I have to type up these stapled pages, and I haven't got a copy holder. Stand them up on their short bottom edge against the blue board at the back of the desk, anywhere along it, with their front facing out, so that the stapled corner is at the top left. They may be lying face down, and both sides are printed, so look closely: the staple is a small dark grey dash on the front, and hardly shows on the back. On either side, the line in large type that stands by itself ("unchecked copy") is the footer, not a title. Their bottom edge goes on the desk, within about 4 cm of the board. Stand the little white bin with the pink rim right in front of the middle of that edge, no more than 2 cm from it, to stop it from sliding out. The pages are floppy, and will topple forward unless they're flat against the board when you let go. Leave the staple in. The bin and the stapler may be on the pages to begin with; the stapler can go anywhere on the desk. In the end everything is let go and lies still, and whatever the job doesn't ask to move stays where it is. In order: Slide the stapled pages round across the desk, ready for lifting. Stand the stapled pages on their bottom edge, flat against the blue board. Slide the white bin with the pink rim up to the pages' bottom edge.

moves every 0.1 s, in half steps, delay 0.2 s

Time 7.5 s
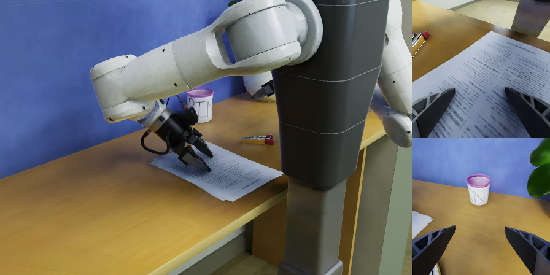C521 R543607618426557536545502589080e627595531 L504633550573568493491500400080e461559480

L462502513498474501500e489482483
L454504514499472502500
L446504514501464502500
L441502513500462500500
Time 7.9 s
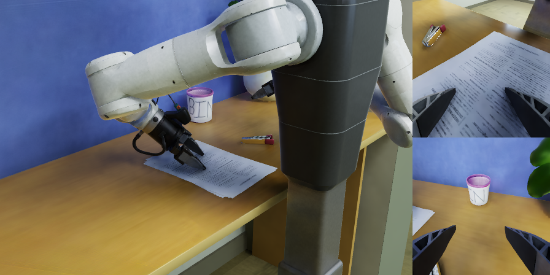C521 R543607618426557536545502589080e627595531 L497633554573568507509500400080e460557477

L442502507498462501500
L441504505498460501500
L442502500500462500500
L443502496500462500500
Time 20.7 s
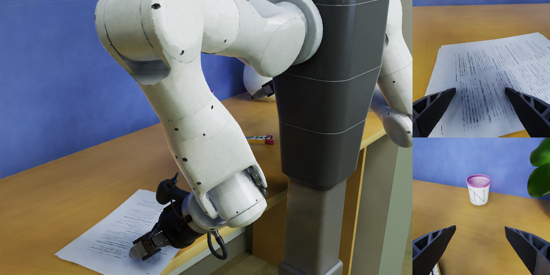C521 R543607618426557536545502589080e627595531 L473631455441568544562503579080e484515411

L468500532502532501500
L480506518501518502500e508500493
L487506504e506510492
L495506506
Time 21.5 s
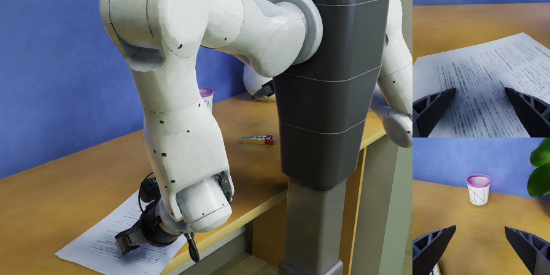C521 R543607618426557536545502589080e627595531 L468633461452568555575500566080e486512411

L530502502500484500500
L540504501501482498500
L542504502501480496500
L538504503501484496500e500524494
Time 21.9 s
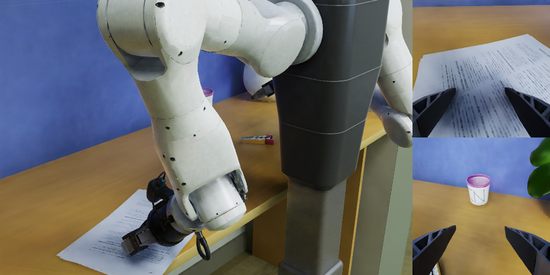C521 R543607618426557536545502589080e627595531 L471633460444567549567501574080e485515411

L535504504501488496500e500522494
L520502503501494498500
L511502503
L507502502
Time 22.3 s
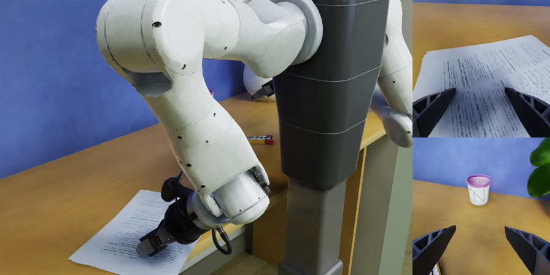C521 R543607618426557536545502589080e627595531 L476633460440567544559500581080e484519410

L505502503
L505502503
L504502501
L504502501
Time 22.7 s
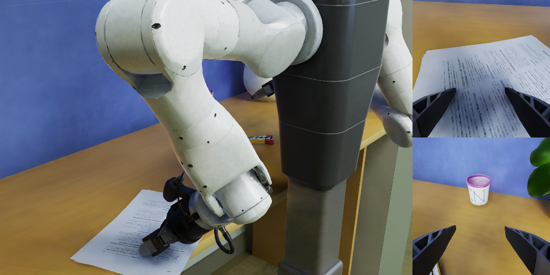C521 R543607618426557536545502589080e627595531 L476633460441567544559500580080e484519410

L502502501
L502502501
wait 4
L502490501
L502480501
L505460490495512510500
L507448481492524521500
L515466460485536534500
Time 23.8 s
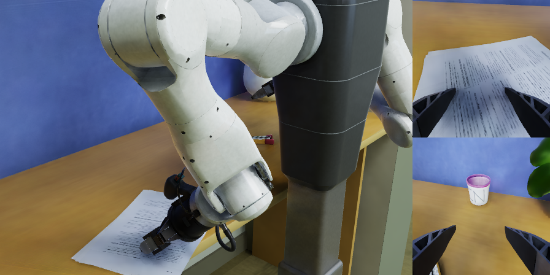C521 R543607618426557536545502589080e627595531 L477629459441567546563503577080e486516410

L519486451481546541500
L521498444479550542496
L518498447479550544500
L518498447479550544495
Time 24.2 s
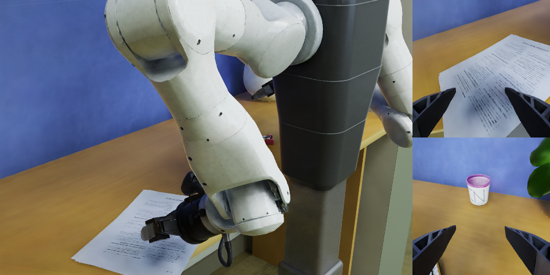C521 R543607618426557536545502589080e627595531 L481623450440556557579532552079e488515409

L518498449479552544500e513522488
L518498449479550544500e517520487
L513498450480548545500
L512502457479548544500
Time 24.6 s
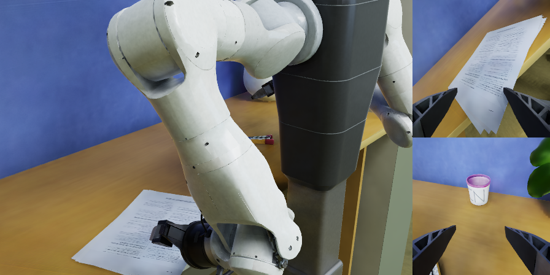C521 R543607618426557536545502589080e627595531 L485622439447547570576564513075e489521407

L511504459479548544500
L508508462480548545494e547508474
L501508462481544549494e556506471
L493514471484540551494
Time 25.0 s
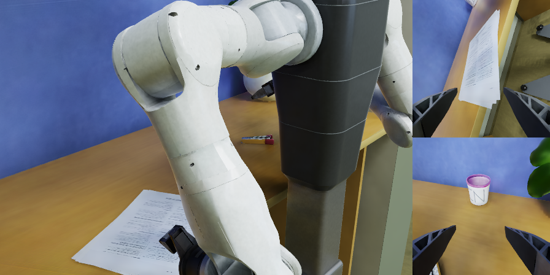C521 R543607618426557536545502589080e627595531 L489623430461544581549584478072e492525404

L489518476484538551500
L485522484486536550495e558524477
L485524486486534550500e564528477
L478516490491522540500
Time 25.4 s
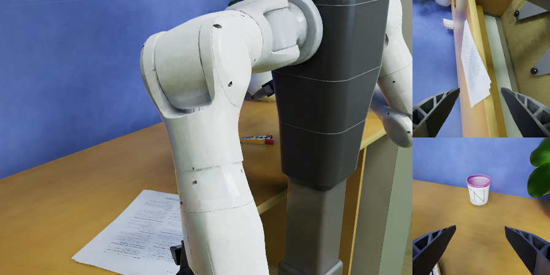C521 R543607618426557536545502589080e627595531 L489626424471543586507590457066e501529400

L484510496495514524500
L494504500499508511500
L499502502e515504495
Le515500495
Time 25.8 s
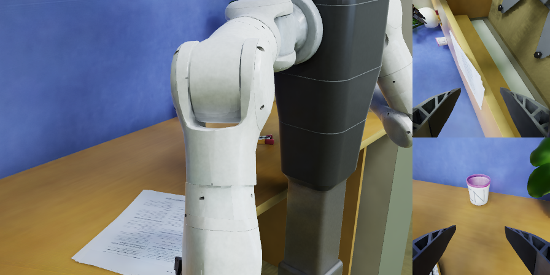C521 R543607618426557536545502589080e627595531 L486629422472541587483587453064e508532398

L496500501
L497500503
hold
hold
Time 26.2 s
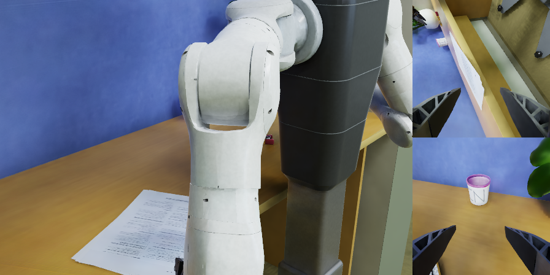C521 R543607618426557536545502589080e627595531 L486629422472541587483587454064e509532398

hold
L494502523
L488504543
L486502552
L488504551e504486499
L488504551500502500500e510490497
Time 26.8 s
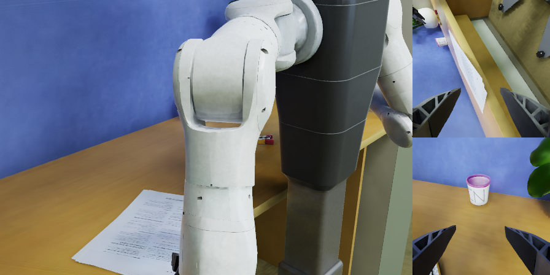C521 R543607618426557536545502589080e627595531 L484630429472541587483587454064e508531398

L484502551
L492500529500502500460
L499498511500500500460
L502500499500500500460
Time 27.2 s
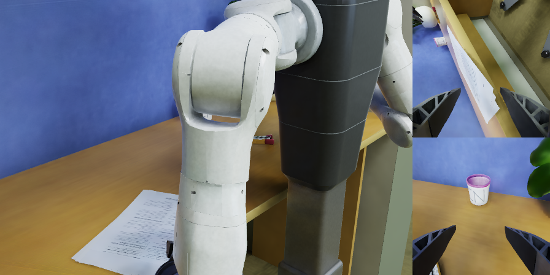C521 R543607618426557536545502589080e627595531 L482631438474541587482587454050e507530398

L500500500500500500469
L499500498500500500482
hold
hold
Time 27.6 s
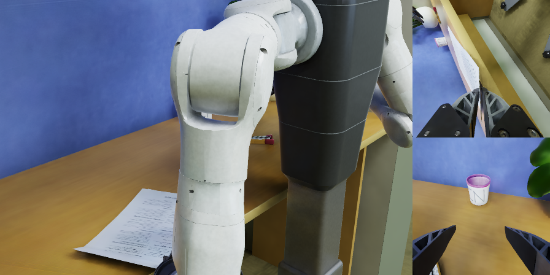C521 R543607618426557536545502589080e627595531 L482631438474541587482587454002e507529398

hold
hold
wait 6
L494488508
L491474517
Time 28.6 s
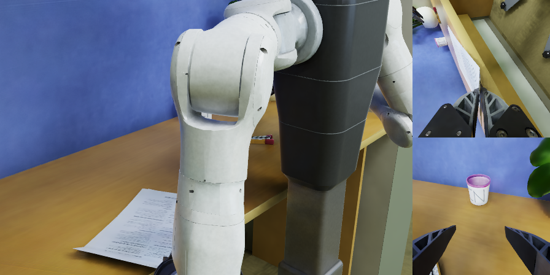C521 R543607618426557536545502589080e627595531 L482631438474541587482587454001e507528398

L479442542502506499500
L470418555504508499500
L465404565504508499500
L465402565502508499500
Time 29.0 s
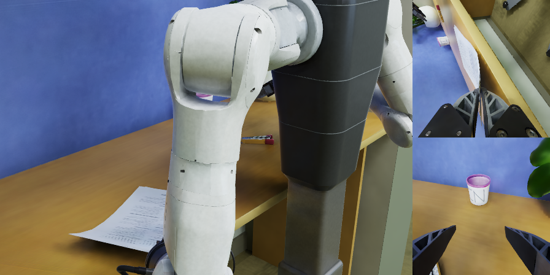C521 R543607618426557536545502589080e627595531 L477621445476540588481587455001e507519400

L462398570502510501500
L460400570502512501500
L459402573502512501500
L457404573501512502500
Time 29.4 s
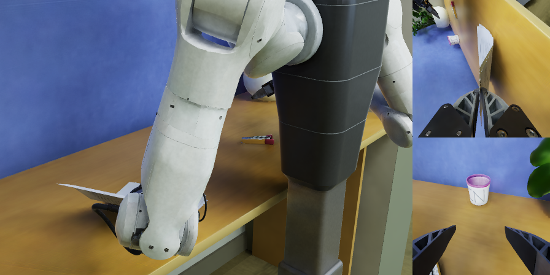C521 R543607618426557536545502589080e627595531 L469601458482539590480588457001e511505403

L457404575501512502500e507450525
L457404575501512504500e502454527
L462410578499516504500
L463410580498518509500
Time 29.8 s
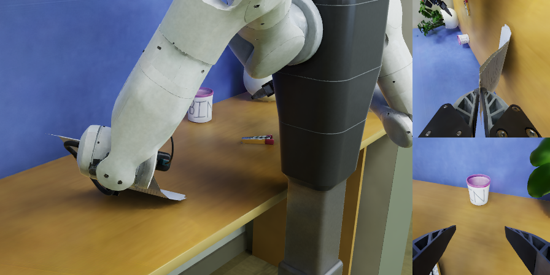C521 R543607618426557536545502589080e627595531 L459582473488539591477588459001e514495406

L472416589499522519500
L481422597498526528500
L495432610499534540500
L505440615501538548500
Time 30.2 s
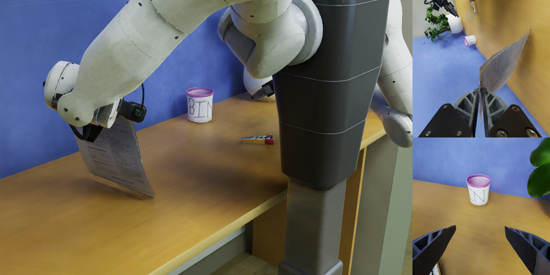C521 R543607618426557536545502589080e627595531 L453567488495540592464585461001e513493408

L517454614503540553500
L523462612502542558500
L526466611502542558500
L526466609502540558500e429538513
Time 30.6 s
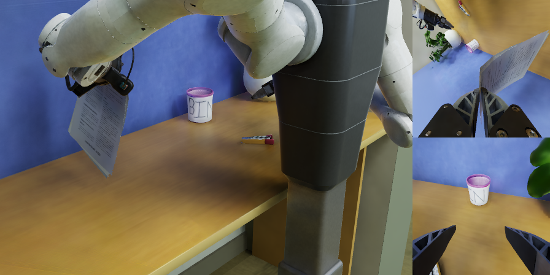C521 R543607618426557536545502589080e627595531 L454556513507541591424561478001e504499408

L528468611502540558500e418546520
L529470612500540558500
L528468615500536558500
L529464619502536556500
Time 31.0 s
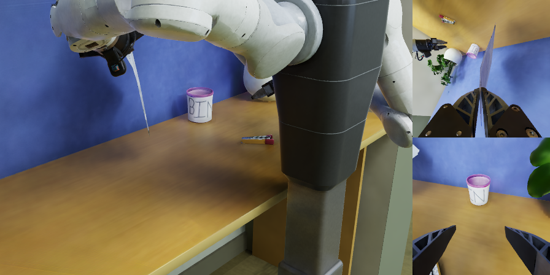C521 R543607618426557536545502589080e627595531 L458551535514547587403523503001e487515413

L534460621503532553500
L529448635508528554500e397654680
L541438646506528557500e414548684
L546444636502528556500e436476658
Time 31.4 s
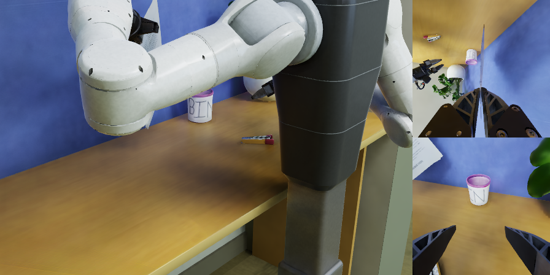C521 R543607618426557536545502589080e627595531 L462548557512554583404486524001e467542432

L540456622500524550500
L534464617498520549500
L536468616498518549500
L536468616498518549500
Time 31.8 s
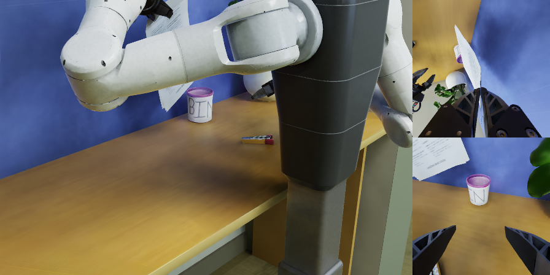C521 R543607618426557536545502589080e627595531 L470540584505558581421453539001e456540463

L530474616498518544500e513408602
L524478618497516540500e526406597
L504490613497508526500
L493500610500504513500
